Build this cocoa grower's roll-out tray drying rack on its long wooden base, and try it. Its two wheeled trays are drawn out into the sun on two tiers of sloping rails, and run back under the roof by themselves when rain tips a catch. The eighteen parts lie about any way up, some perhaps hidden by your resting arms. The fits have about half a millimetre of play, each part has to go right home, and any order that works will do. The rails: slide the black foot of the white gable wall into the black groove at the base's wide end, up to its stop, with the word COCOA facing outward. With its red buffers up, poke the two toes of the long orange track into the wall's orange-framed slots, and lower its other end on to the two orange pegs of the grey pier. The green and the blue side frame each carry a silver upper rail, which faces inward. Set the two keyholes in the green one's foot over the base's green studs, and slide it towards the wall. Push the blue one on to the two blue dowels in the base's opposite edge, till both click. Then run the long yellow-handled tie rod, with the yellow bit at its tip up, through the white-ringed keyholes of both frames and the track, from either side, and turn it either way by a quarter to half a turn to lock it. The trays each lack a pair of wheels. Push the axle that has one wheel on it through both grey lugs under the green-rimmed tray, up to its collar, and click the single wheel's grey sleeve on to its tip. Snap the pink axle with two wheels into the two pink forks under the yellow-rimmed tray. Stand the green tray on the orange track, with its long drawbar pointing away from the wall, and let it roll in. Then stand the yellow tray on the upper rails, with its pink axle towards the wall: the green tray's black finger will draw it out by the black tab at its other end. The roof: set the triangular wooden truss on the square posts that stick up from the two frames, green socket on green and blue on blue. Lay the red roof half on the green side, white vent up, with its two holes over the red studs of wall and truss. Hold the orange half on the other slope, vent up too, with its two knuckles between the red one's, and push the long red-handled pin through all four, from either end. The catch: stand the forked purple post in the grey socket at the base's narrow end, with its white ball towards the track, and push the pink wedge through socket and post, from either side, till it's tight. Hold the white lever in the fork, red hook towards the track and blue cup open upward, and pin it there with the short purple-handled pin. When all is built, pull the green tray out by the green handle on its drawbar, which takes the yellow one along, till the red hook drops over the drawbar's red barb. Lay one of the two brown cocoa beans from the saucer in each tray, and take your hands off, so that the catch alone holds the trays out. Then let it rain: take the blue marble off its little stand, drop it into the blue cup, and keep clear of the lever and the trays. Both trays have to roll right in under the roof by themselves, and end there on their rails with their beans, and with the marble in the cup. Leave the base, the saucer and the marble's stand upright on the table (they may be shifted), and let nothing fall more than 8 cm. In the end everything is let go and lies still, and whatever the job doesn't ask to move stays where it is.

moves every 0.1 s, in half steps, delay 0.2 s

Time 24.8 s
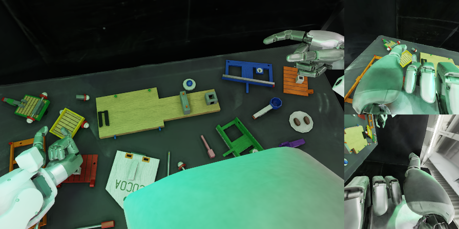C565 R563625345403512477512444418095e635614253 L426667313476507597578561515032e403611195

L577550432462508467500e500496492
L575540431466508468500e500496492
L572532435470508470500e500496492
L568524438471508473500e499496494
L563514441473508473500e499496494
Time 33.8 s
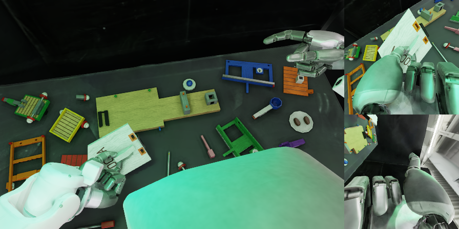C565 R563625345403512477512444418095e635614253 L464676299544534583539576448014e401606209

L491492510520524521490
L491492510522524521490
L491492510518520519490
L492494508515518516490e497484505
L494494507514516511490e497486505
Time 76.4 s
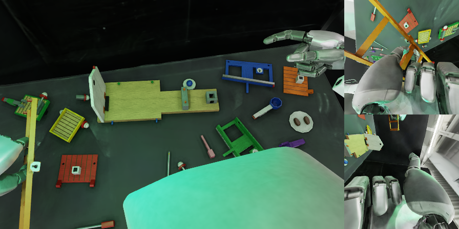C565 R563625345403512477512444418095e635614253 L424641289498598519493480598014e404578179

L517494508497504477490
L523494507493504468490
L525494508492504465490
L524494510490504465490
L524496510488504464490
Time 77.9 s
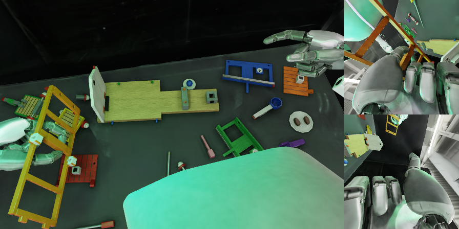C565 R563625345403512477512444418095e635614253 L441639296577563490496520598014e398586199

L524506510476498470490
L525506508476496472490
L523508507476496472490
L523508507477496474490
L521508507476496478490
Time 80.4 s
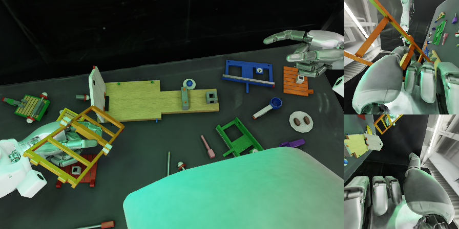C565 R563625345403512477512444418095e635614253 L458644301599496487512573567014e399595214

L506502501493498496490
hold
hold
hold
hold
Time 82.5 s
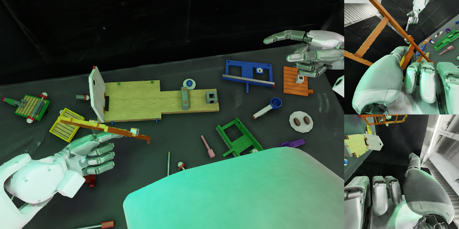C565 R563625345403512477512444418095e635614253 L473650307593475527519596523014e399597216

L520508511478484491490
L517506506483490492490
L517506508481488492490
L522510513476484490490
L517506508483490492490
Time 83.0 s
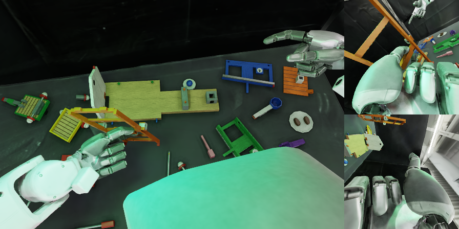C565 R563625345403512477512444418095e635614253 L478652309587475542524597508014e400599218

L517506508483488492490
L520510513476484488490
L517506508483490492490
L514506509483488492490
L517510514476484486490
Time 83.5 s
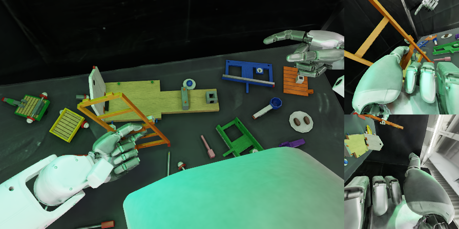C565 R563625345403512477512444418095e635614253 L483654312579477557533594493014e401601221

L514506509484490490490
L514506509484490490490
L517510514476484486490
L514508509484490490490
L514508509486490491490
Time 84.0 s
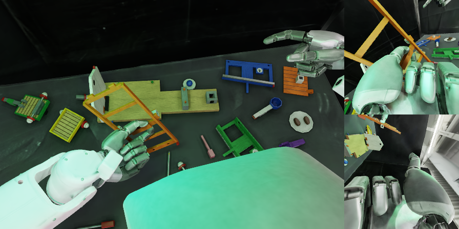C565 R563625345403512477512444418095e635614253 L487656315569481570544588481014e402604224

L515510516476486486490
L512508511484490490490
L511508513484490488490
L514512518477486482490
L512508511486490491490
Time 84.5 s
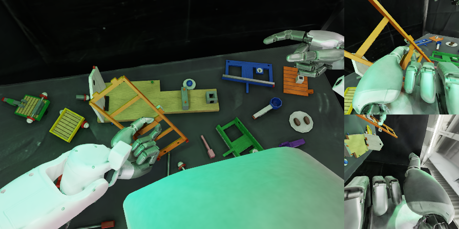C565 R563625345403512477512444418095e635614253 L490658318559487579555579472014e404607228

L510508510486490491490
L512512517477486482490
L509508512484492488490
L508508512486492489490
L510512519479486483490
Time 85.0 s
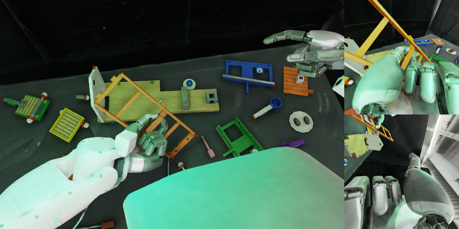C565 R563625345403512477512444418095e635614253 L494661321549495587568566466014e407611232

L509510514484490488490
L507510514485492486490
L508514520479488483490
L509510514485490486490
L507510514487490487490
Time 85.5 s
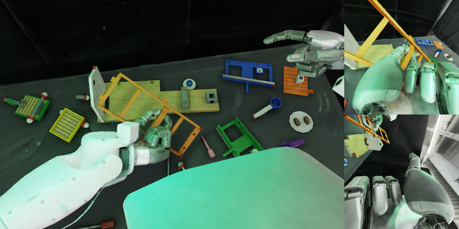C565 R563625345403512477512444418095e635614253 L495663325540503592579550464014e410614235

L506514520481488483490
L504510517485492486490
L504510517487492487490
L503514521483488484490
L504514517485490486490
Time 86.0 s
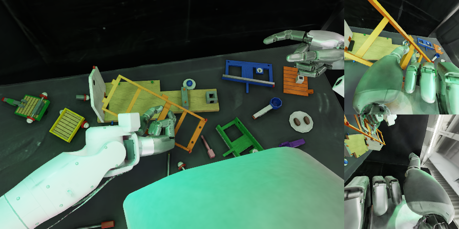C565 R563625345403512477512444418095e635614253 L497666330532512594588534466014e413618238

L504514519485490486490
L501514523483490484490
L501514521485490484490
L501516521487490487490
L501516523487490487490
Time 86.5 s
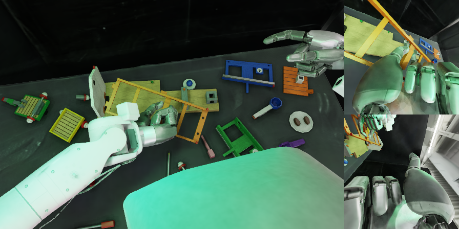C565 R563625345403512477512444418095e635614253 L497670335525522594594516471014e417621241

L499516522487490487490
L500512516490492490490
L498512516490492490490e516522500
L496514519488492489490e520526501
L497518520488490489490
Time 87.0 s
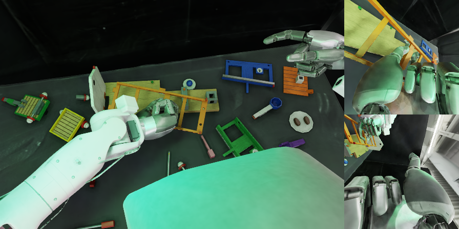C565 R563625345403512477512444418095e635614253 L497674341520530593598502479014e421624243

L497516522490490490490
L499510514493494494490
L497510514493494496490
L494514519493492494490e525528498
L493514521493492494490e530532497
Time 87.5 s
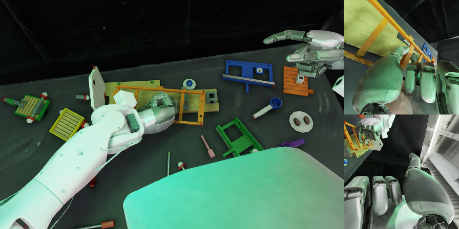C565 R563625345403512477512444418095e635614253 L496678346514538591599493487014e426629245

L494520517489492493490
L493516521492492492490
L496512518495494495490
L496510516495494497490e527524498
L492510517494494499490e532528495
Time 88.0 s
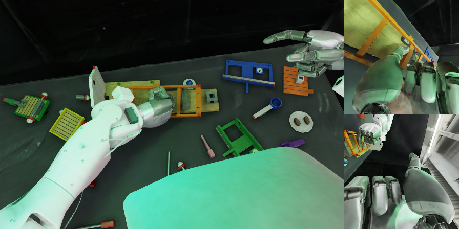C565 R563625345403512477512444418095e635614253 L494682351510543590599487495014e431633245

L495516511494494499490
L495512511496494499490
L493510511496496501490
L493508513496496501490e525514500
L495506511e528520496
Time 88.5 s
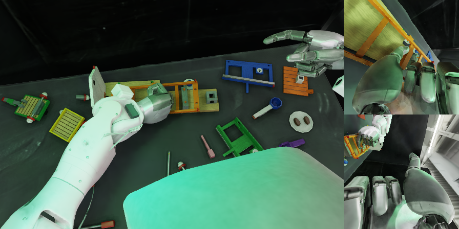C565 R563625345403512477512444418095e635614253 L492685355506547588599486501014e437637246

L499510506496496499490
L496506507
L499504506
L497504503
L495504503e513510495
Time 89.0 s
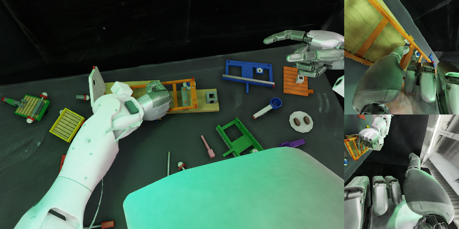C565 R563625345403512477512444418095e635614253 L491687357503550587599486504014e441639246

L495504503e515512495
L498508500
L498506502
L497504503
L495504503
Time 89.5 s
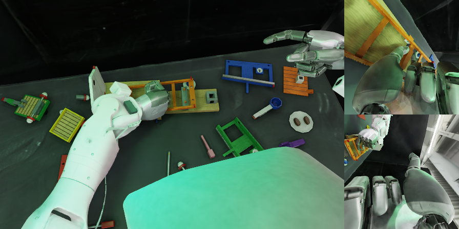C565 R563625345403512477512444418095e635614253 L490688358503550587599486504014e443640246

L496504501
L496504501
L495504503
L497506503
L497504503
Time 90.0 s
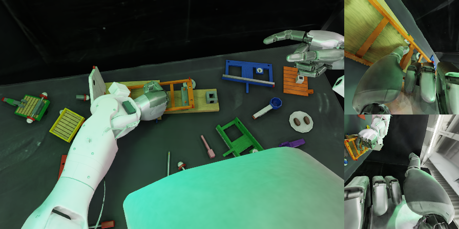C565 R563625345403512477512444418095e635614253 L489689358503550587599486504014e443640247

L498502502
hold
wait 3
L499498504
L497496505498502500490
L499496504
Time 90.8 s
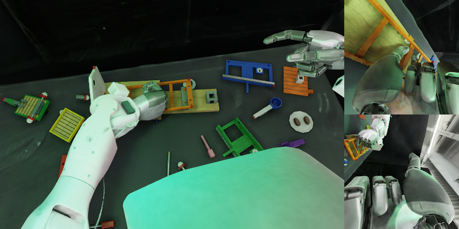C565 R563625345403512477512444418095e635614253 L488690359503549587599486504014e444639247

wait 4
L498500500
L496502499
L494502499
L492502500
L492500500
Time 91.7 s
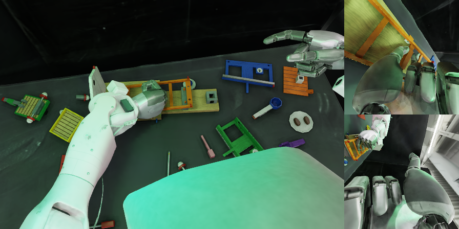C565 R563625345403512477512444418095e635614253 L487690359504550586599486503014e444639248

L492500500
L494500501
L494500501
L492500500
L492500500
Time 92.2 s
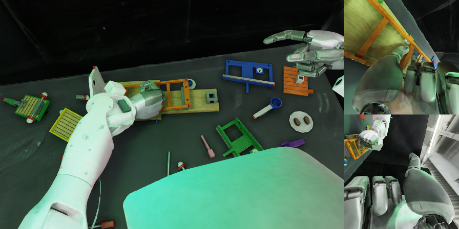C565 R563625345403512477512444418095e635614253 L486690359504550586599486503014e443639248

L492500500
L496498499
hold
hold
hold
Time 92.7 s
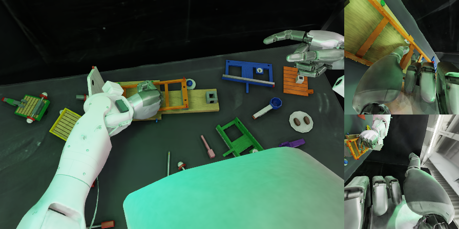C565 R563625345403512477512444418095e635614253 L484690359504550586599486503014e442638248

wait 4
L498500500
L498502500
L500504500
L502506500500500502490
L502508500499500504490
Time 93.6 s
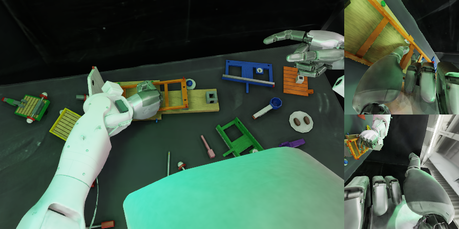C565 R563625345403512477512444418095e635614253 L484690359504550586599486504014e442638248

L500506500
L500506500499500504490
L500510500
L500512498501500506490
L500510498
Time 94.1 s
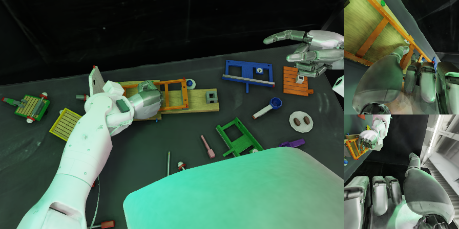C565 R563625345403512477512444418095e635614253 L484691359503550586599488503014e443638248

L498510498
L499510496
L500504498
L498504498
hold
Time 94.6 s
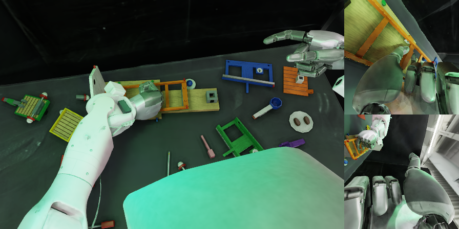C565 R563625345403512477512444418095e635614253 L484692359502550587599490503014e443638248

hold
hold
L500502500500500500514
L500502500500500500506
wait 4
L500494500500500500509
L498490502500498500509
L498494502500498498505
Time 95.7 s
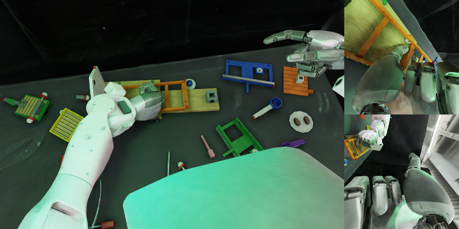C565 R563625345403512477512444418095e635614253 L484692359502550586599490503019e443638248

hold
hold
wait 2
L502490492
L501482486
L498480483
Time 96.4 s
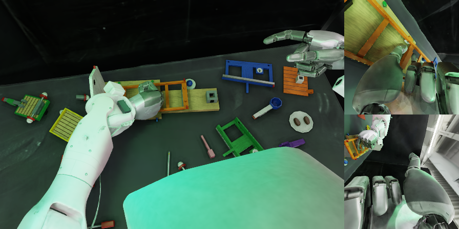C565 R563625345403512477512444418095e635614253 L484691359502550587599490504023e442639247

L498478483
L498478481
L498480481
L498490489500500500515
L498498498500500500515
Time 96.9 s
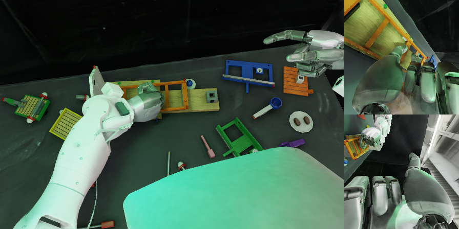C565 R563625345403512477512444418095e635614253 L484684354502550587599490504024e438640243

L500500500500500500509
hold
hold
hold
hold
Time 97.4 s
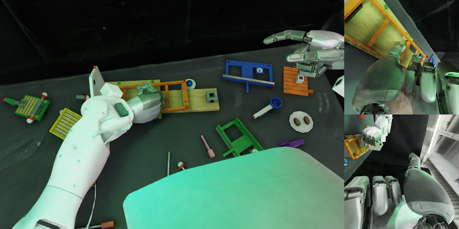C565 R563625345403512477512444418095e635614253 L484684354502550587599490504038e437640242

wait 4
L500498502500500502500e499498504
L503494507502498509500e496492509
L505488515505496515500e494484517
L505482522507496522500e493478523
L503476523510492529500e489470528
L499472524513490534500e487464532
L490468524516488537500e484458533
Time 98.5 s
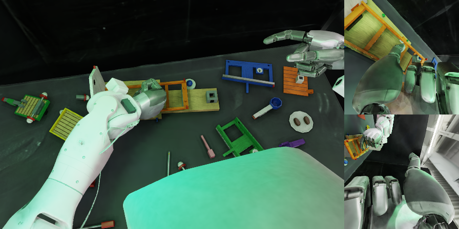C565 R563625345403512477512444418095e635614253 L485682357492546588600503507038e436636246

L482464523520486539500e484454533
L475460519522486540500e483450531
L466456513524484538500e481448528
L457452509527482535500e482446525
L452452503527484533500e483446521
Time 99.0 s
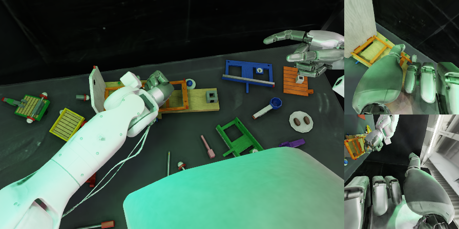C565 R563625345403512477512444418095e635614253 L481673362468524592591534523038e432625254

L451452501526484531500e484450517
L449454497524486528500e487454513
L452458493521488523500e487458511
L459466493519490517500e490466508
L469474493514492511500e493476505
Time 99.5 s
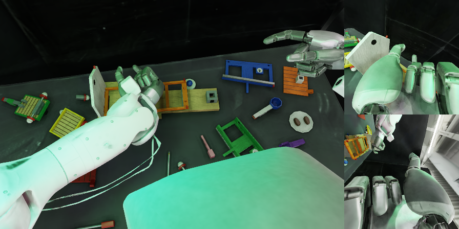C565 R563625345403512477512444418095e635614253 L469662362453491588575549545038e428612259

L481484496508496508500e497486503
L492494498e500494502
hold
hold
hold
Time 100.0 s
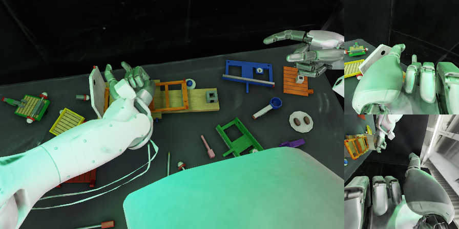C565 R563625345403512477512444418095e635614253 L463657361450480584569550552038e426607259

hold
L500498502e500500500
L499492504504500501500e498502498
L497484505508500500500e497504495
L494478507512502501500e494506492
L492470508516504504500e492508490
L488462509518502504500e491510488
L486454509522502503500e489512485
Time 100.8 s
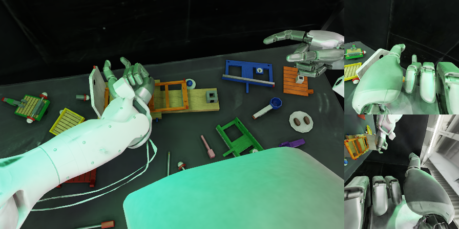C565 R563625345403512477512444418095e635614253 L462653363452473583569547555038e425608258

L482450508523504505500e488514483
L478444505527504508500e486514480
L477438503529504509500e486514478
L474434498530504511500e485516476
L471432493532504513500e485516474
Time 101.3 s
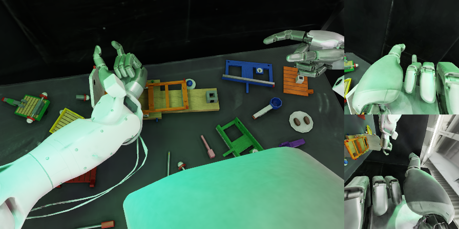C565 R563625345403512477512444418095e635614253 L458639365457452577569538562038e423612254

L470430487533504518500e483516474
L467428482534502520500e484514472
L467430476536502523500e484514470
L470432470535502527500e483514467
L471434465534502530500e481512465
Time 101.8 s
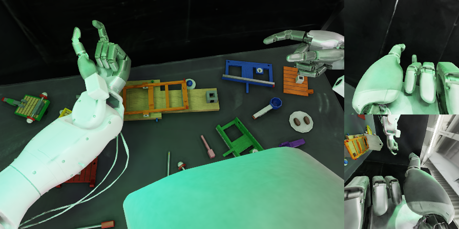C565 R563625345403512477512444418095e635614253 L451619362470425558566527570038e418615247

L474440459533502534500e482510463
L478448454530502538500e482508463
L482456453527502541500e482508461
L485462451527502543500e482506461
L489474450524500547500e484504463
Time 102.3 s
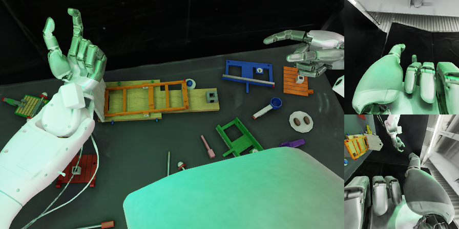C565 R563625345403512477512444418095e635614253 L446602351499405532560525576038e414618238

L493484451521500550500e484502461
L496494454517500551500e484500463
L496504456515500551500e486498464
L495514460513500552500e485496466
L494524464508498553500e487494466
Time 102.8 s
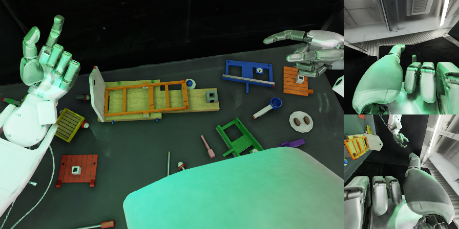C565 R563625345403512477512444418095e635614253 L444597338543410512548533581038e410619229

L491532467506498555500e487494466
L488538471504498554500e489492469
L483542476502496552500e488490471
L478546479499496549500e490490473
L474548480497496549500e492490473
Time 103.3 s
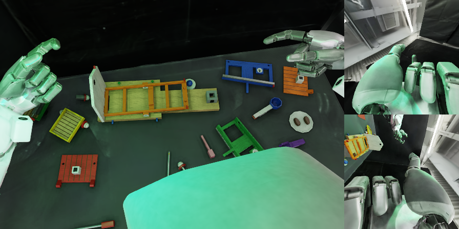C565 R563625345403512477512444418095e635614253 L442605329584445507524547585038e406617220

L470548481496496546500e491490475
L467544484496496542500e493488478
L464542486495494540500e492490480
L464538488493494537500e494490482
L466536488494496534500e495490485
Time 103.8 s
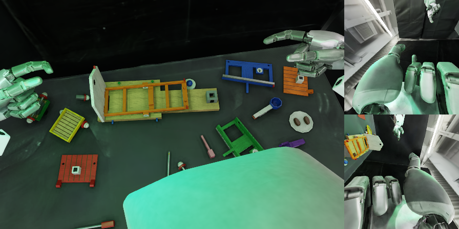C565 R563625345403512477512444418095e635614253 L435617324598481511502554584038e404615214

L468530488496496528500e494492488
L469524491495496521500e496492489
L475518494496496518500e497494493
L482514496497498514500e497496495
L490508498498498508500e498498498
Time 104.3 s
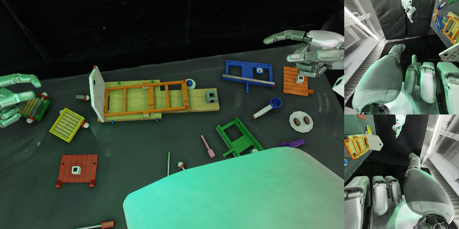C565 R563625345403512477512444418095e635614253 L427624322599508515484556581038e403613211

L494502499e500498498
hold
hold
hold
hold
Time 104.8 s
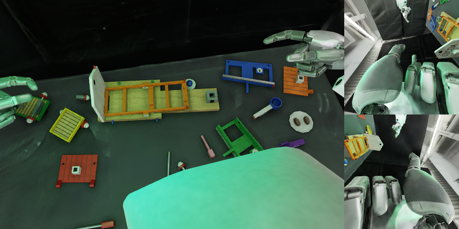C565 R563625345403512477512444418095e635614253 L425626321598513515480556580038e403612210

R500500500500500500460
R500500500500500500460
R500500500500500500460
R500500500500500500471
R500500500500500500483
hold
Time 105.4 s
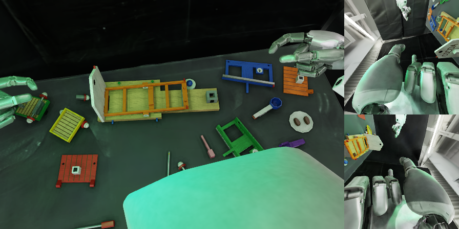C565 R563625345403512477512444418032e635614253 L425626321598513516480556580038e403612210

hold
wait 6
R498500500500502502500e500500498
R490496498498504508500e501506496
R482492498492506517500e497512493
R474490496488508526500e496518491
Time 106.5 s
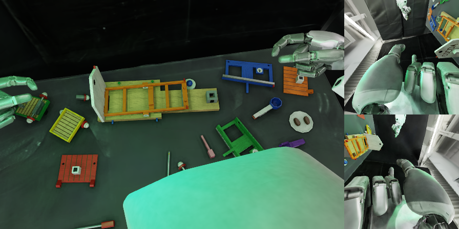C565 R563625345403511478512444418022e635615253 L425626321598513516480556580038e403612210

R472490496482512533500e497522485
R474490496477516538500e496526481
R478494497472520543500e496530474
R484500498465522545500e495532470
R494510499459524546500e496532464
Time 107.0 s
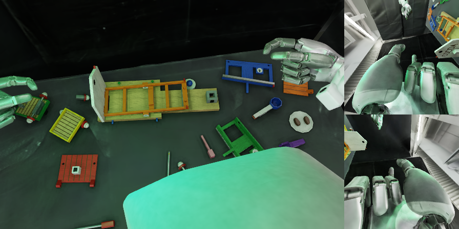C565 R557622344403480490521437425022e635620249 L425626321598513516480556580038e403612210

R502522498451526544500e495530458
R509536496445526543500e497530452
R514552491441526542500e496526448
R518564484438524539500e497522444
R516574473434522536500e497518440
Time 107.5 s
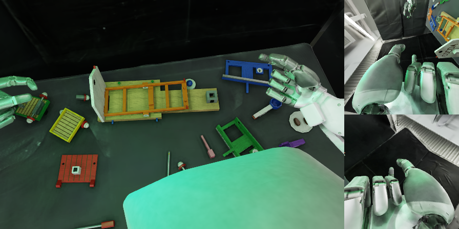C565 R557627343421446529536421450022e634627239 L425626321598513516480556580038e403612210

R513580462433520532500e498512438
R511584451434516530500e498508438
R507582442436512526500e497502440
R500574436439508523500e498498444
R497566434444506520500e498496448
